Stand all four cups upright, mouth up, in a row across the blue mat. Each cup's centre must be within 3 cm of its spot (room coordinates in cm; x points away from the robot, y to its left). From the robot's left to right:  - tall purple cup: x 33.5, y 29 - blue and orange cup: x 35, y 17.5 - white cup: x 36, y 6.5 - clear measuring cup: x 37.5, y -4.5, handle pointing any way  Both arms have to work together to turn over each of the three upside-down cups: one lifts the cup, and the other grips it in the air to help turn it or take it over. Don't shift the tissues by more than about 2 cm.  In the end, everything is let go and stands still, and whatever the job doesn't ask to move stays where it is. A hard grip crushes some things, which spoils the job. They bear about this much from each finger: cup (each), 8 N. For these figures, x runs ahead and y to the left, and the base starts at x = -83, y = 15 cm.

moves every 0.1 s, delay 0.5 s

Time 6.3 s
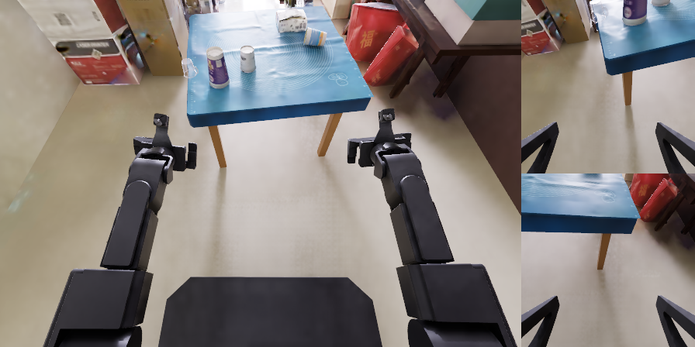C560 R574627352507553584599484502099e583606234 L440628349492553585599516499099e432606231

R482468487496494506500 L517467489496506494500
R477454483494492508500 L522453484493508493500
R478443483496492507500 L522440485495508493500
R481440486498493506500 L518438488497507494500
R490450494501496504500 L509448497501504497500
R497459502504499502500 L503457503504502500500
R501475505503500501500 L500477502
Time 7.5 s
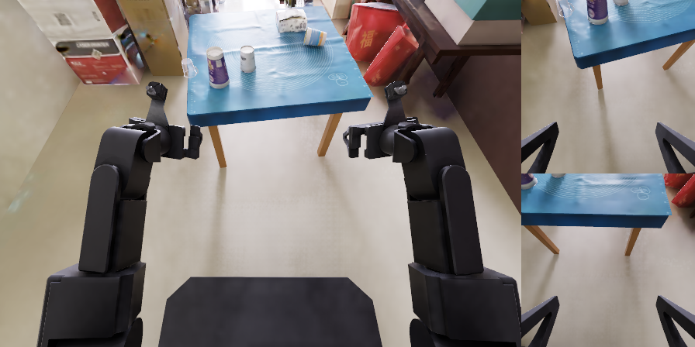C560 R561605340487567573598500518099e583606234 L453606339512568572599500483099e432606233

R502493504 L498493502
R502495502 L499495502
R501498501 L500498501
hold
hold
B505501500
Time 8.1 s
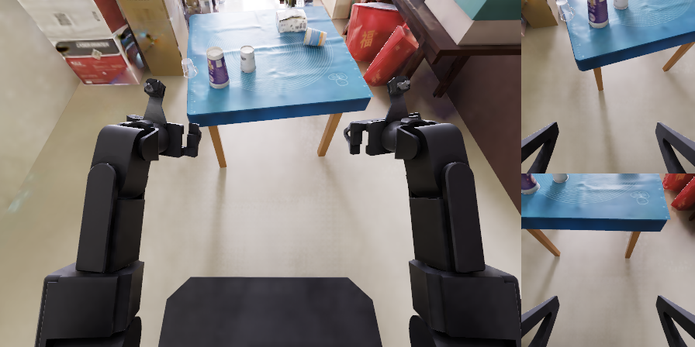C560 R561603341486566574598500518099e583605235 L452604339512567573599501483099e431605234

B510501500
B515501500
B519502500
B520502500
B521502500
B521503500
B521503500
B521503500
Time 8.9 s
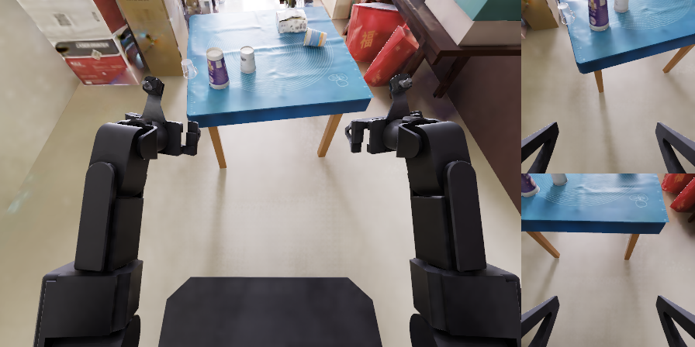C560 R561603342486565574598500518099e583605237 L452604340512567573599501483099e431605235

B521503500
B520503500
B520503500
B520503500
B520503500
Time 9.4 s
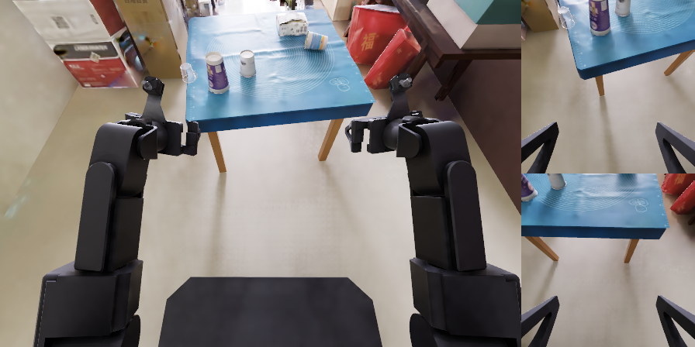C560 R561601340487565575598500517099e583603234 L453602339513567573598501482099e430603234

B521504500
B521504500
B521504500
B521503500
B521503500
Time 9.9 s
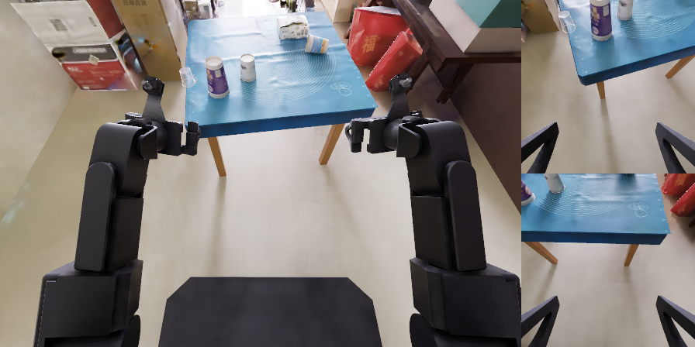C560 R562604342487565575599500517099e583606236 L453605341513567573598501482099e431606236

B521503500
B521503500
B521503500
B520503500
B520503500
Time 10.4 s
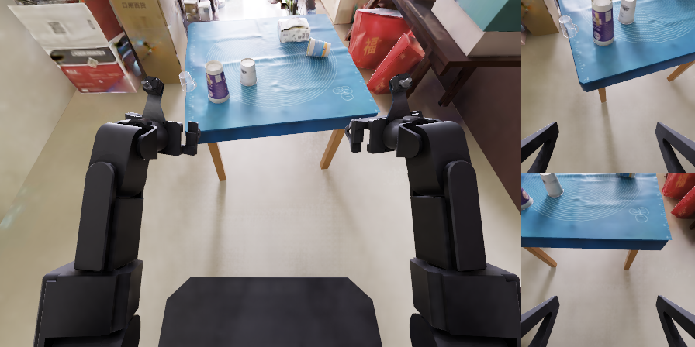C560 R559601338487565575599500517099e580604233 L450602338513567573598501482099e428604233

B520503500
B520503500
B521503500
B521504500
B521504500
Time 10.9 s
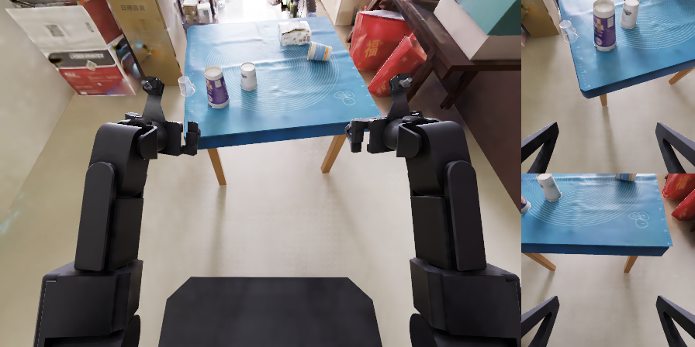C560 R561602340487565575599500517099e582605235 L452603340513567573598501482099e429605235

B521504500
B521503500
B521503500
B521503500
B521503500
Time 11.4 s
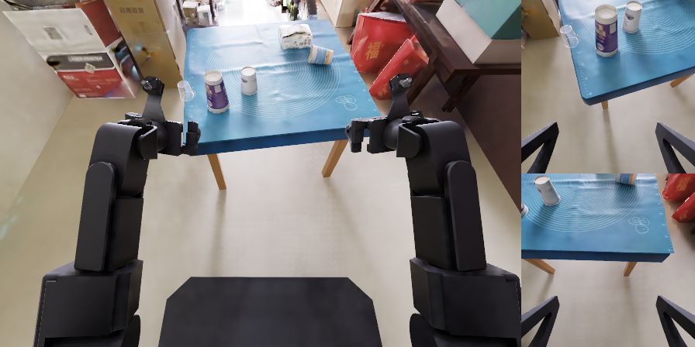C560 R561605343487565574598500518099e583608238 L452607342512567573598501483099e430608237

B521503500
B521503500
B520503500
B520503500
B520503500
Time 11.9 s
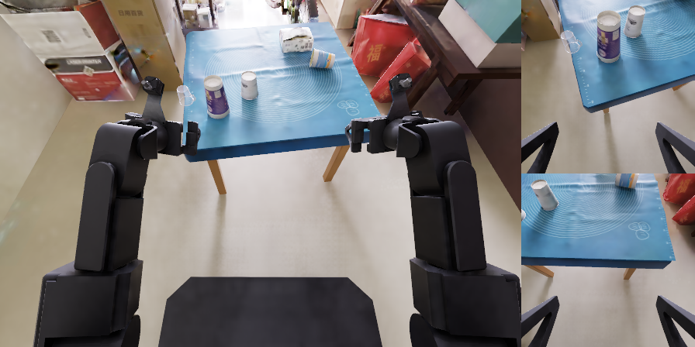C559 R562604341488565575599500516099e582607235 L453605341514567573598501481099e429607237

B520503500
B521503500
B521504500
B521504500
B521504500
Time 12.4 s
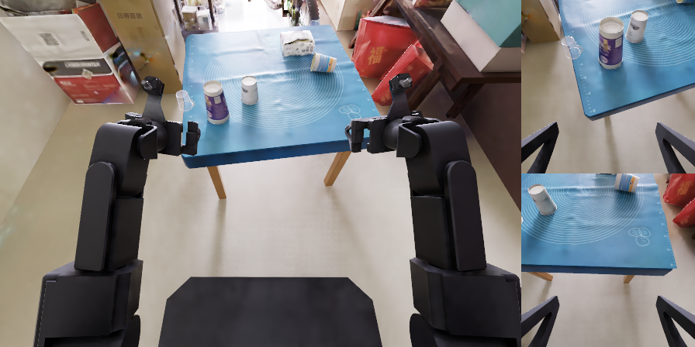C560 R562599342488565575599500516099e582601236 L453600342513567573598501482099e430601237

B521503500
B521503500
B521503500
B521503500
B520503500
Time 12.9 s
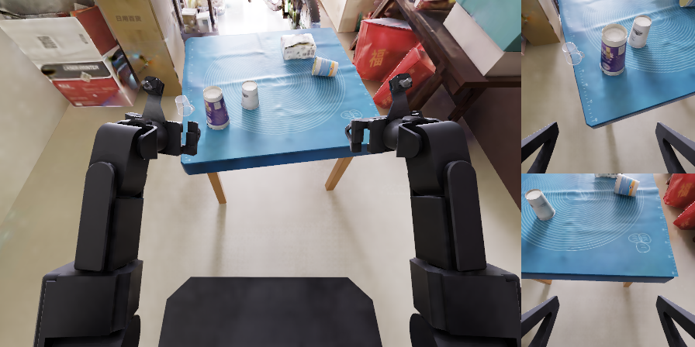C560 R560605342488565575599500516099e581608237 L451607343513567573598501482099e428608238

B520503500
B520503500
B520503500
B521503500
B521503500
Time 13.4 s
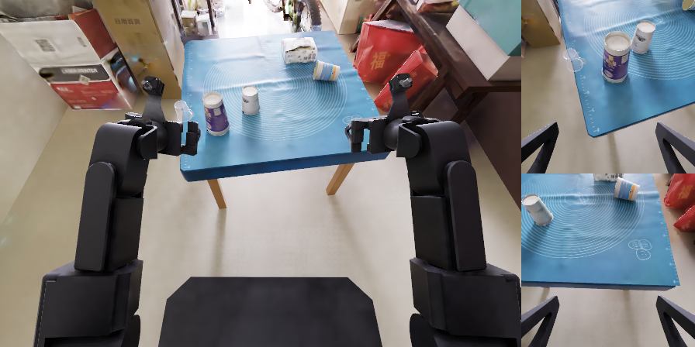C559 R562601342487565575599500517099e583604236 L453603341513567573598501482099e430604236

B521503500
B521504500
B521504500
B521504500
B520503500
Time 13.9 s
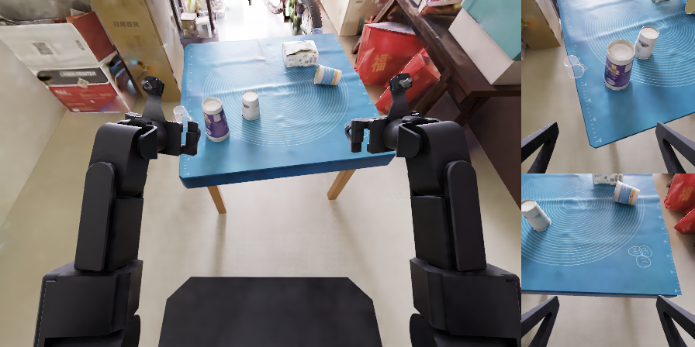C560 R561603343487565575599500517099e582605237 L452604342513567573598501482099e429605237

B520503500
B520503500
B521503500
B521503500
B521503500
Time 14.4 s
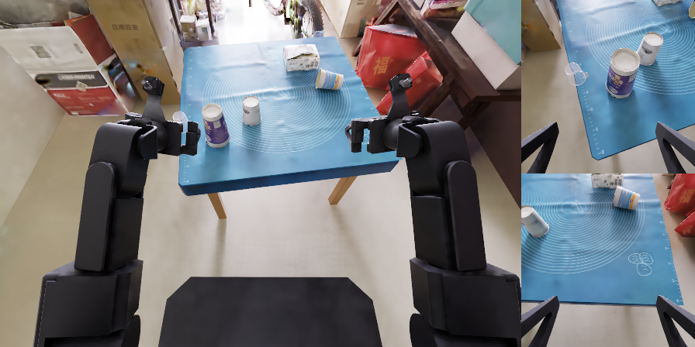C559 R560603342487565575598500517099e582606236 L451604341513567573598501482099e429606236

B521503500
B521503500
B521503500
B521503500
B521503500
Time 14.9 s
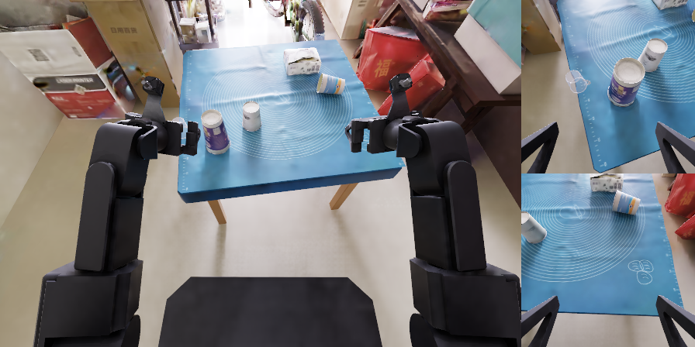C559 R563606340488565575599500517099e583609235 L454607341513567573598501482099e431609236

B520504500
B520504500
B520504500
B521503500
B521503500
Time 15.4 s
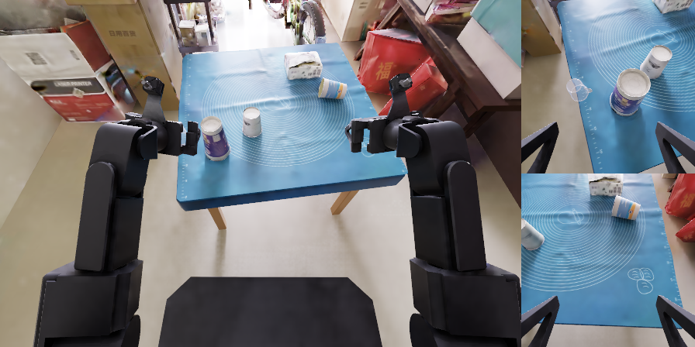C559 R561601343488565575599500516099e581604237 L452602343514567573598501481099e428604239

B521503500
B521503500
B521503500
B521503500
B521503500
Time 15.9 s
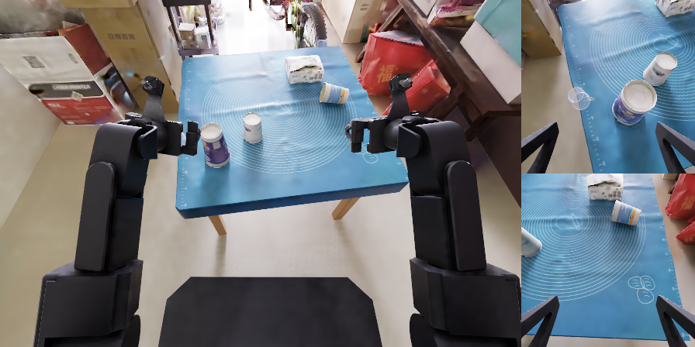C560 R561601338487565575599500517099e582604233 L452603338513567573598501482099e429604233

B520503500
B520503500
B520503500
B520503500
B521503500
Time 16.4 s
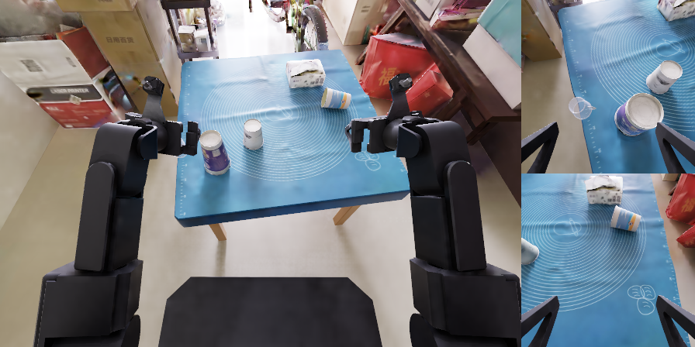C560 R563606345487565574598500518099e585609240 L455608344512567573598501483099e433609239

B521504500
B521504500
B521504500
B521503500
B521503500
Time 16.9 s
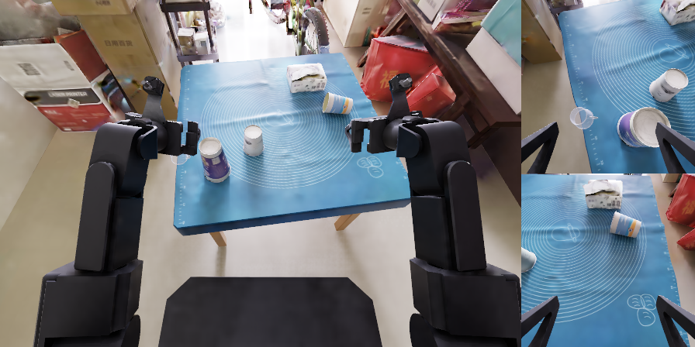C560 R560600342487565575599500517099e581603237 L451602342513567573598501482099e429603237

B521503500
B521503500
B520503500
B520503500
B520503500
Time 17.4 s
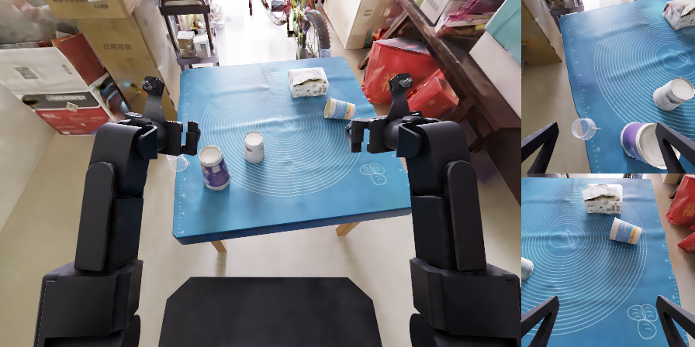C560 R560604341486565574598500519099e583606236 L451605339512567574599501484099e430606233

B520503500
B521503500
B521503500
B521503500
B521504500
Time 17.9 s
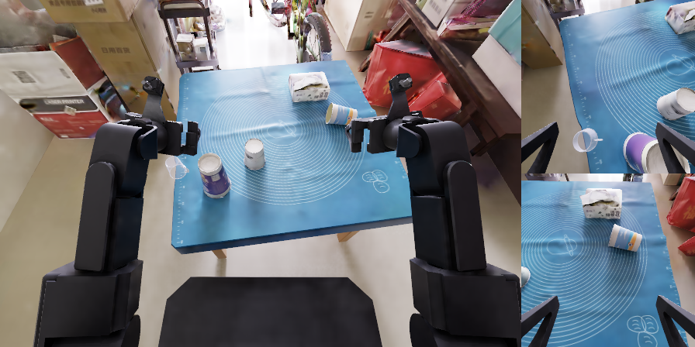C560 R565606341487565575599500517099e586609236 L456607341513567573598501482099e433609236

B521504500
B516503500
B511503500
B506502500
hold
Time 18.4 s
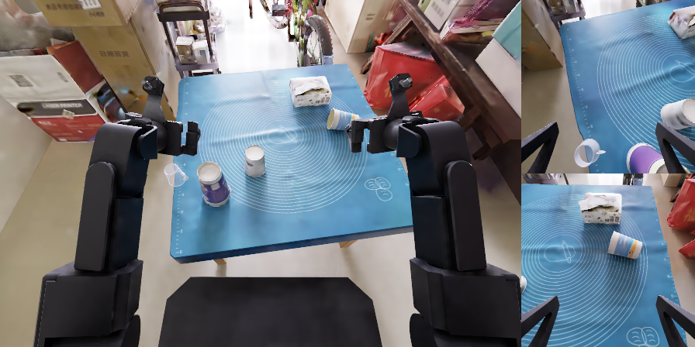C560 R561602344487565575599500517099e582605238 L452603343513567573598501482099e430605238

hold
hold
R500500501499499498495 L507501499499500500495
R499501503499497497495 L515504498497500500495
R499500506499495495495 L528507497495501500495
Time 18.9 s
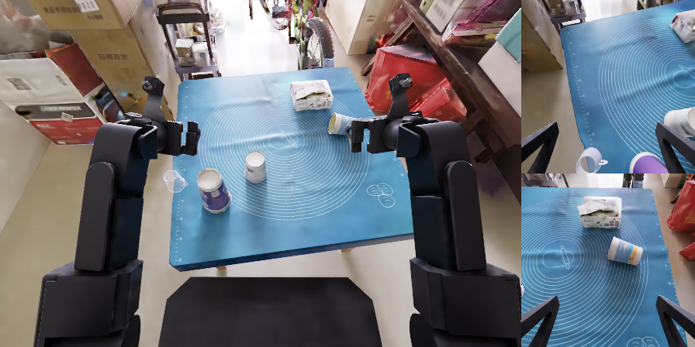C559 R560603340487565574598500518099e582606235 L451604339512567573598501483099e429606234

R498502509498494493495 L540509497494502500495
R497504510497493493495 L542508498494502500495
R496505510497492492500 L541509498494502500495
R498506511496492491500 L540512497493501500495
R497506511496491491500 L541515496492501500495
R498503510497494493500 L531511498494502499495
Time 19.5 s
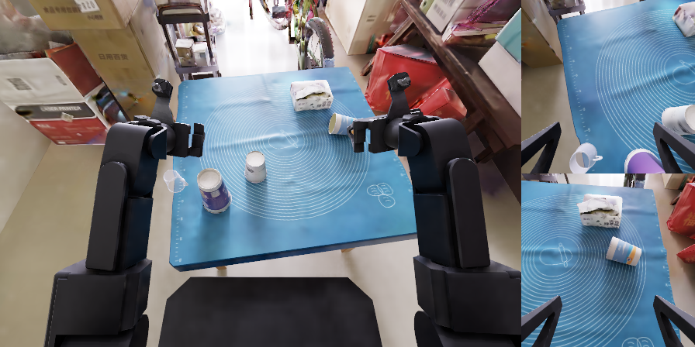C559 R560603341487567573598496521092e584605237 L456606338510571570599502484093e433607235

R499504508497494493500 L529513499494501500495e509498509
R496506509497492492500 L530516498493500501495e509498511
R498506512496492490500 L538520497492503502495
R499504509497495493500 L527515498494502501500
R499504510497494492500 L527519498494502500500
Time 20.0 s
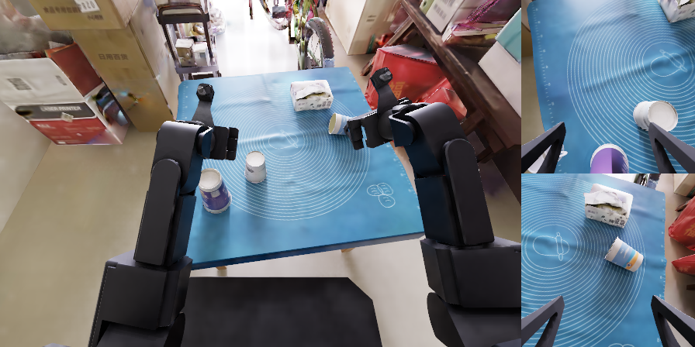C559 R559605346487572568592483535089e590601245 L475611336511578562598500483083e446608240

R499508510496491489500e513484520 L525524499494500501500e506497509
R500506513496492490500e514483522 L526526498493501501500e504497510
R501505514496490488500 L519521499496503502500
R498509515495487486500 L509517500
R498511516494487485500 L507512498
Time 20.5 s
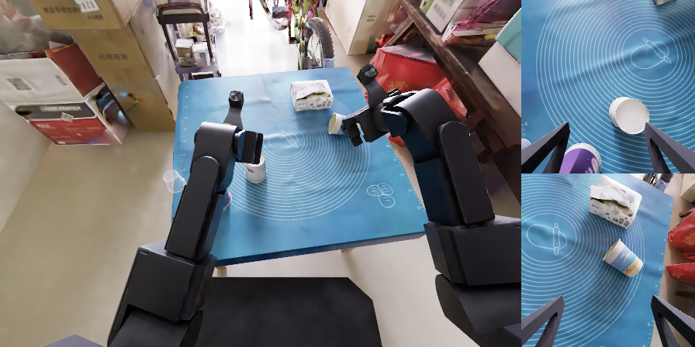C559 R558607349488576563585476546089e594597252 L486617336510583555599500483076e452608243

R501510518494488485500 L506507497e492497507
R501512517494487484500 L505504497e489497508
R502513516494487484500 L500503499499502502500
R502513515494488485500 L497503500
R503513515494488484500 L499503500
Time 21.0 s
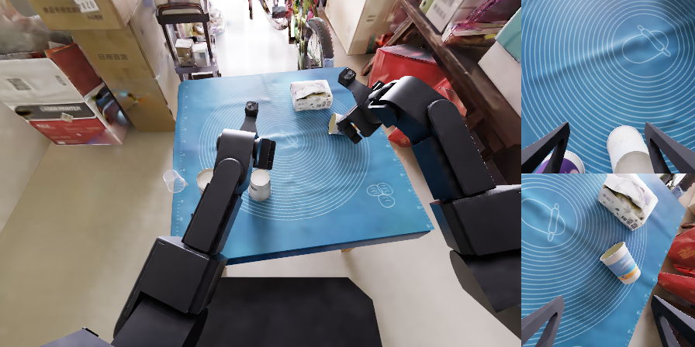C559 R556610356492583555566462565089e599588264 L493625336508586550599501483076e453607246

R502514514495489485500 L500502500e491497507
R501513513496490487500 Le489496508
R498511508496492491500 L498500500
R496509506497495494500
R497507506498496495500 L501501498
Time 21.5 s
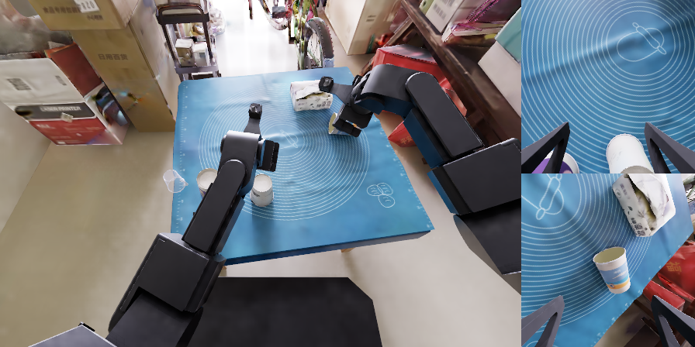C559 R556616363503588547536455582089e599579277 L495626336509586550598500483076e451607248

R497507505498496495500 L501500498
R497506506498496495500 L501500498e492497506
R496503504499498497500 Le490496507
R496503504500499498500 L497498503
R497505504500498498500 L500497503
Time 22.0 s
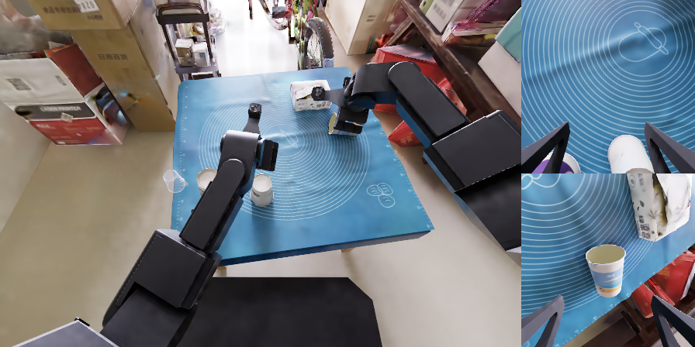C559 R557620367510589544521455587089e597573284 L494626336509586550598500483076e449606249

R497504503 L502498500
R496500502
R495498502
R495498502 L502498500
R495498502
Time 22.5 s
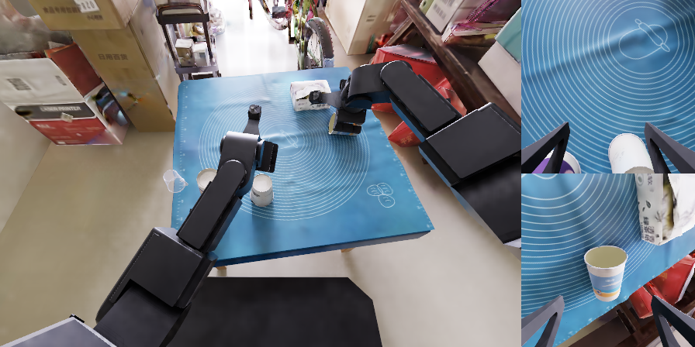C559 R558623369512590542515456589089e596571286 L494627336508587549598500482076e447606250

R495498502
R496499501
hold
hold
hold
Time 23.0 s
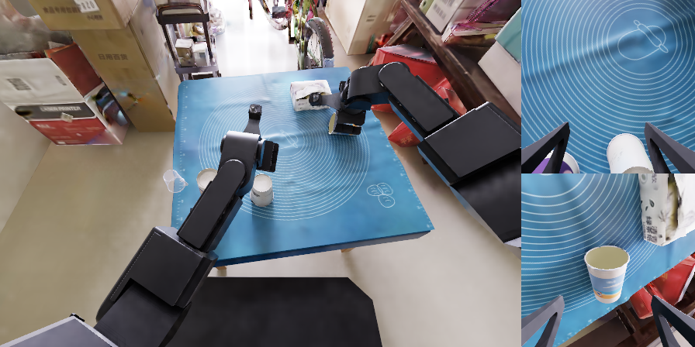C559 R558624369512590542515456589089e595571287 L495626336509587549598500483076e447605251

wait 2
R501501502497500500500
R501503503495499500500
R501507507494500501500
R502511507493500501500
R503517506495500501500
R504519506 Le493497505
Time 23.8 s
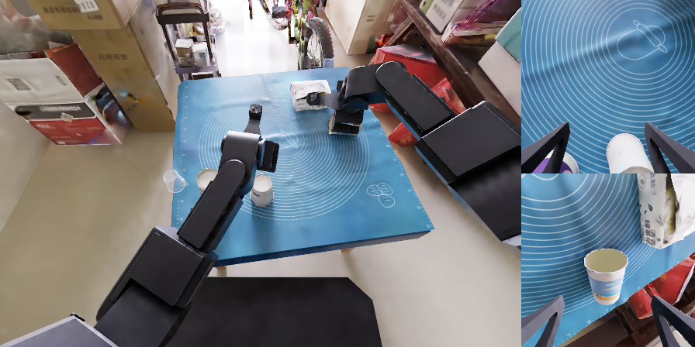C559 R557624369513590542514457589089e594570288 L495626335509587549598500483076e447605251

R505521503 Le493496506
R503520503 L498499501
R502517505
R502516506
R503517505499501499495
